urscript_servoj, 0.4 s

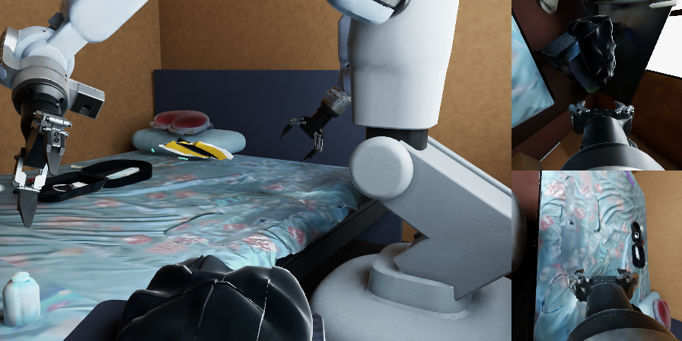R joints 55 58 -142 135 60 -20 51, 375 -167 172, 63 21 -75, 77 0 64, 101. L joints 120 39 -10 -60 -12 -26 67, 173 832 284, -66 51 -55, -64 -1 77, 91. Camera -311 1142 433, 52 -83 -21, -85 -53 0
servoj([0.9555, 1.0107, -2.4718, 2.3540, 1.0506, -0.3446, 0.8895]) # right
rq_move(5) # right
servoj([2.0866, 0.6860, -0.1813, -1.0456, -0.2162, -0.4555, 1.1661]) # left
rq_move(31) # left

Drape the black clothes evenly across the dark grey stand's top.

halt
